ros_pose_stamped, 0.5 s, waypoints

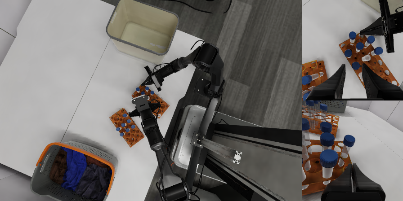R 384 -178 71, 62 67 -40, 78 -55 28, 0. L 334 -63 157, 35 -39 -85, -75 -67 0, 31. Camera 270 8 1033, 3 -12 -99, -92 -39 1
right_pose: {position: {x: 0.3843, y: -0.1777, z: 0.0709}, orientation: {x: -0.704, y: -0.452, z: -0.530, w: 0.138}}
right_gripper: {position: 0.0000}
left_pose: {position: {x: 0.3345, y: -0.0630, z: 0.1567}, orientation: {x: 0.877, y: -0.394, z: 0.251, w: 0.111}}
left_gripper: {position: 0.0306}

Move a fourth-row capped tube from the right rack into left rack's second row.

right_pose: {position: {x: 0.3791, y: -0.1799, z: 0.0605}, orientation: {x: -0.714, y: -0.453, z: -0.515, w: 0.140}}
left_pose: {position: {x: 0.3348, y: -0.0732, z: 0.1035}, orientation: {x: 0.874, y: -0.397, z: 0.257, w: 0.117}}
left_gripper: {position: 0.0299}
